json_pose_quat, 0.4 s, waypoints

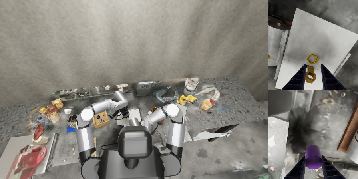R 220 -56 71, 0 0 -100, 93 38 0, 32. L 423 48 114, 0 0 -100, 87 50 0, 31. Camera -106 -21 1155, 62 -2 -78, -5 -100 -1
{"right": {"position": [0.220, -0.056, 0.071], "rotation": [0.002, 0.557, 0.830, 0.000], "gripper": 0.032}, "left": {"position": [0.423, 0.048, 0.114], "rotation": [0.003, 0.500, 0.866, -0.001], "gripper": 0.031}}

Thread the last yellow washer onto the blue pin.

{"right": {"position": [0.220, -0.057, 0.070], "rotation": [0.002, 0.558, 0.830, -0.001], "gripper": 0.000}, "left": {"position": [0.421, 0.049, 0.104], "rotation": [0.002, 0.499, 0.866, 0.000], "gripper": 0.030}}
